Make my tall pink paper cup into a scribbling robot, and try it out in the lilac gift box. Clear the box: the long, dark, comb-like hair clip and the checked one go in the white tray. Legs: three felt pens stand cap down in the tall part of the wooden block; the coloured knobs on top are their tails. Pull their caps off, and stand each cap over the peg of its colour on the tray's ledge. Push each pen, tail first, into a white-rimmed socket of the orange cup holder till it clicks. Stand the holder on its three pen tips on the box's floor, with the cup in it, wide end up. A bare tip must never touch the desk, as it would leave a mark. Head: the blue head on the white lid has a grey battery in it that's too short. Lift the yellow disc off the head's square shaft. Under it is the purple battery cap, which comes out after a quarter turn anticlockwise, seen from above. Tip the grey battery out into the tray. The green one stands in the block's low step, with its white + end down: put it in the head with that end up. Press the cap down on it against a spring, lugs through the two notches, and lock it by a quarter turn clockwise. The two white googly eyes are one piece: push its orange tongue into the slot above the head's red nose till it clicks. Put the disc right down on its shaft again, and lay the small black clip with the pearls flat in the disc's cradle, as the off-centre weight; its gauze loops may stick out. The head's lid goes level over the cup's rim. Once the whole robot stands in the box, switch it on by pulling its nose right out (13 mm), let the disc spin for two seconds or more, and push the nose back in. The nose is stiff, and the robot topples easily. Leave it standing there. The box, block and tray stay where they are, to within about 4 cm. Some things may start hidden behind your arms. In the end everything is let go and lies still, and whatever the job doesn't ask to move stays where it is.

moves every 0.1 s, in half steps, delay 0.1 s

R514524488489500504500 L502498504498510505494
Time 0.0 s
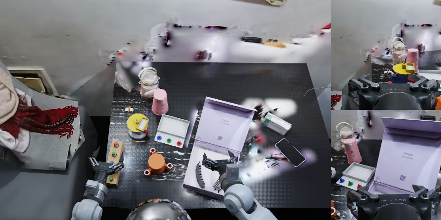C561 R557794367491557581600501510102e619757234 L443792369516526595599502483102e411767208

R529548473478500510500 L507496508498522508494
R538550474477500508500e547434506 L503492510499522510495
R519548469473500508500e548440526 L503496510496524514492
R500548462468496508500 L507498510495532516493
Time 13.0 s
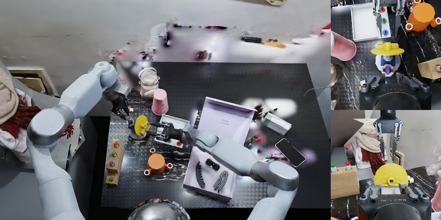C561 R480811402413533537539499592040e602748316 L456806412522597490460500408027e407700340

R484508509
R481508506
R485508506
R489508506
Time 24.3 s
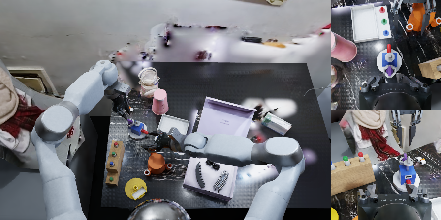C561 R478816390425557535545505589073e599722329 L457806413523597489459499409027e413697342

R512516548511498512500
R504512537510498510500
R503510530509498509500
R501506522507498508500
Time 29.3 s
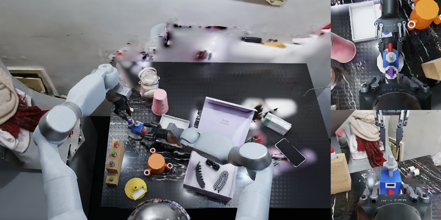C561 R468827408417542538541499591048e583740332 L458812413523597490458501409027e415698343

L500518496
L501518497
L501518497
L501518497
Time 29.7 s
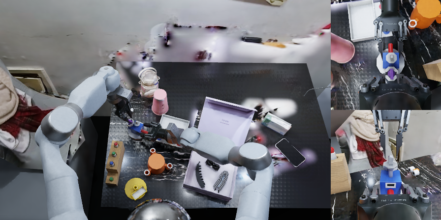C561 R468827408417542538541499591048e583740332 L459815413523597490458501409027e416700344

L497512499
L497508499501502502472
L497504499501502502472
L498502496500500500483
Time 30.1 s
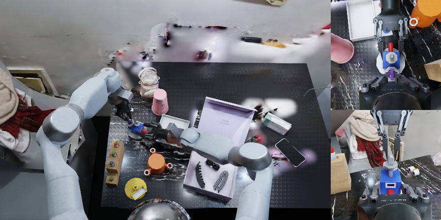C561 R468827408417542538541499591048e583740332 L459817413522597490457501410013e416701344

L499500498500500500493
L499500498500500500493
L497500499498500501494
hold
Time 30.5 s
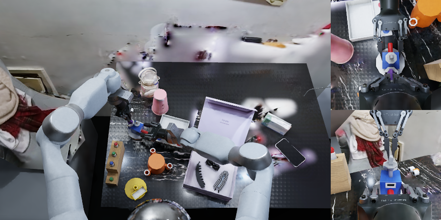C561 R468827408417542538541499591048e583740332 L459817413522597490457501410007e416701344

hold
hold
hold
L501502497500484500494
L502502499500468500494
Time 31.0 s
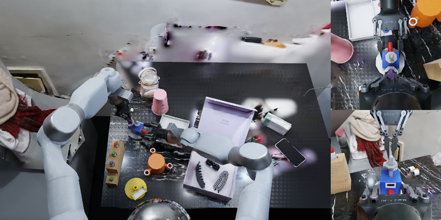C561 R468827408417542538541499591048e583740332 L459817413522597491462500408007e415700343

L499500498500462500494
L499500498500462500494
L499500498502462499494
L499500498502462499494
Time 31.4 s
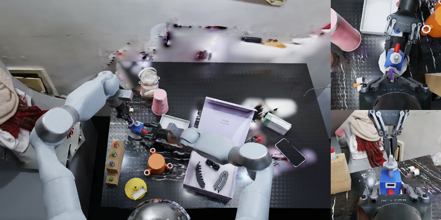C561 R468827408417542538541499591048e583740332 L459817413524597497486500401007e411699342

L499500498500462500494
L499500498500462500494
L499500498500462500494e470510487
L499500498500464500494e472510486
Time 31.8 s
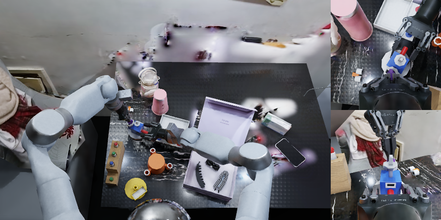C561 R468827408417542538541499591048e583740332 L458817413524597504515500401007e406698339

L502500499500462500494
L502500499500462500494
L499500498502464499494
L500500500502464499494
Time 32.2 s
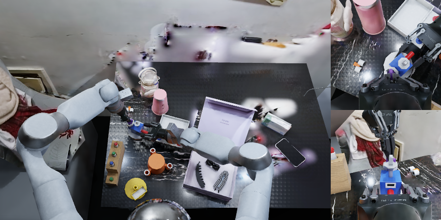C561 R468827408417542538541499591048e583740332 L458817413522597511542500409007e401699337

L500500500500462500494e520448507
L499500498501464502494e533438510
L497500499501466502494
L497500499501464502494
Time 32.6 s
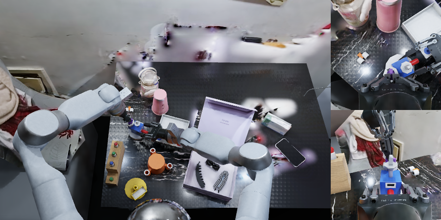C561 R468827408418542538541499591048e583740332 L458817413519597517569500427007e403692338

L499500498501464502494e518472504
L499500498501464502494e516478505
L497500499501464502494
L497500499501464502494
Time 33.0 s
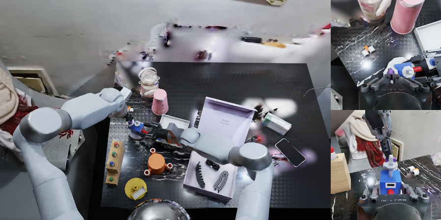C561 R468827408418542538541499591048e583740332 L458817413514597521585500447007e406688338

L499468498500480500494
L499436498e510440490
L501448502e514448492
L499482503
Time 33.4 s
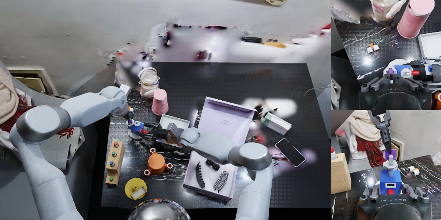C561 R468827408417542538541499591048e583740332 L458810413511597523591499458007e406684337

L496506493
L498502496
L498502496
L498502496
L498502496
L498502496
L498502496
hold
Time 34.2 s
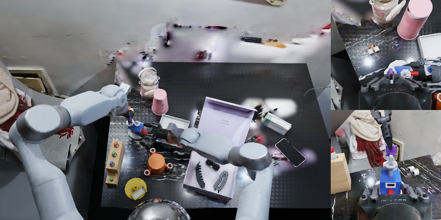C561 R468827408417542538541499591048e583740332 L458809413511597523590500457007e407681337

hold
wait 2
R500470500
R500440500
R524428510507496496490 Le530474504
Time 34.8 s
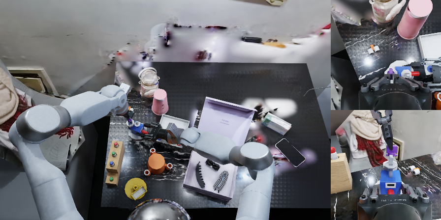C561 R469825406418544537541499591048e585737332 L457809413511597523590500457007e408680337

R543430520514492492490 Le538466507
R545450521511494492490 L500496504
R547458520513492491490 L501502493501512502494
R555460518518486488490e536466492 L504506482501524502494e522478499
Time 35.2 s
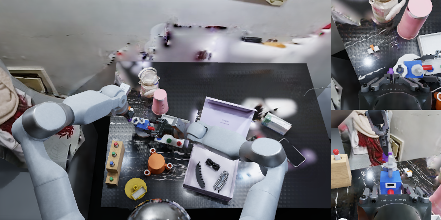C561 R477818408420548535536491593048e591730332 L458809413511597523590500456007e412677337

R562464521517488486490e537468489 L507504480500524500494e530470500
R562460521516490484490 L506502481501528502494
R559452516520486482490 L506504478500532500494
R549456514516488487490 L508504482500524500494
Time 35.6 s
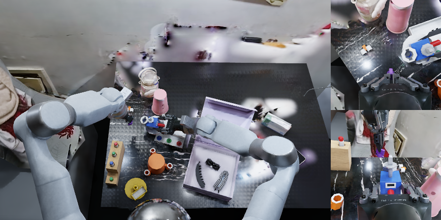C561 R490814410423555533524477594048e598722330 L459811408515597520579500439007e415673337

R547456511515486485490 L507504483500524500493e530478500
R551452506518482479490 L510504476500532500494e533476502
R538454511516488487490 L503502485501524502493
R534452509515488485490e521464489 L504504482500524500493
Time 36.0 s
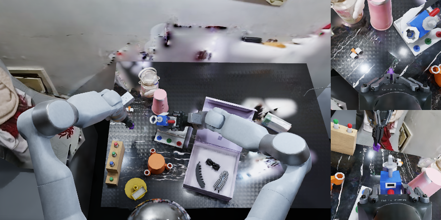C561 R501809411428562532510465593048e603713329 L460812404519597516566500424007e418671337

R541452500517482477490 L510504476502534499494
R545436507519480476490 L512506471500538500494
R540436506519478476490 L511506469500540500494
R536442503518476474490 L512506471500540500493
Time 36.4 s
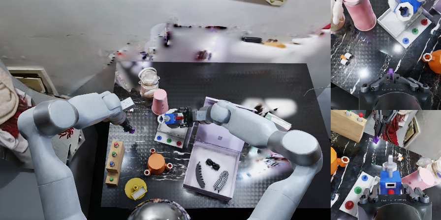C561 R512801410438572529488454588048e606702327 L462814398523597510541500409007e419670337

R530444502518476474490 L512508471500538500493
R523446504518476474490 L512506473500540500494e494506501
R517450502516476475490 L511508469500540500494e489508501
R511456503513474474490 L515508469501538497493
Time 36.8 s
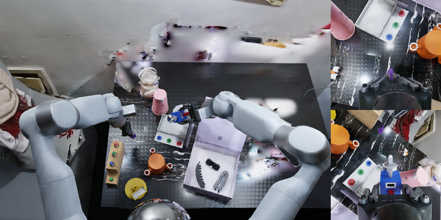C561 R518795410448580528467450580048e606693326 L463815392523597504517500401007e420670338

R505458502513474474490 L514510467499538498494
R501466506516474475490e484470504 L511510466500538500494
R498472505516472475490e481474506 L511510469500540500494
R490480507512472475490 L511508466498540501493e495510503
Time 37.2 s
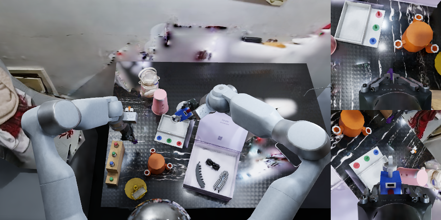C561 R522790410462588528441453565048e601685327 L466818385524597497484500401007e421671338

R488484511512472475490 L511508469500538500494e490514503
R489496517512472475490 L516508471501538497494
R490504519512472475490 L514510467499540498494
R484514525512470475490 L513510466497540499494
